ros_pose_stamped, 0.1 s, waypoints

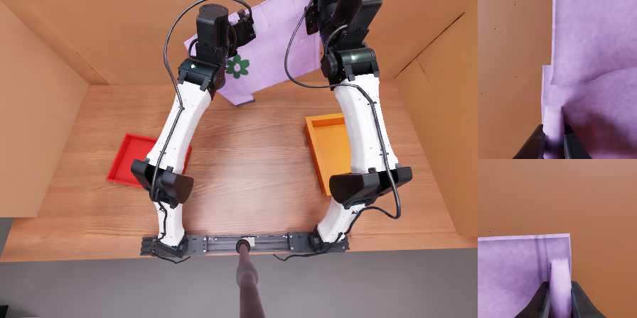R 601 -186 495, 100 0 -2, 1 -92 40, 11. L 603 67 415, 97 -8 -21, -23 -37 -90, 11. Camera 63 32 796, 33 -1 -94, -2 -100 0
right_pose: {position: {x: 0.6015, y: -0.1859, z: 0.4949}, orientation: {x: 0.698, y: 0.148, z: 0.686, w: 0.143}}
right_gripper: {position: 0.0114}
left_pose: {position: {x: 0.6027, y: 0.0665, z: 0.4146}, orientation: {x: -0.632, y: 0.455, z: -0.536, w: 0.325}}
left_gripper: {position: 0.0114}

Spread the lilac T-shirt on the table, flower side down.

right_pose: {position: {x: 0.6003, y: -0.1869, z: 0.4924}, orientation: {x: 0.697, y: 0.146, z: 0.688, w: 0.143}}
right_gripper: {position: 0.0000}
left_pose: {position: {x: 0.6027, y: 0.0665, z: 0.4146}, orientation: {x: -0.633, y: 0.453, z: -0.537, w: 0.326}}
left_gripper: {position: 0.0000}
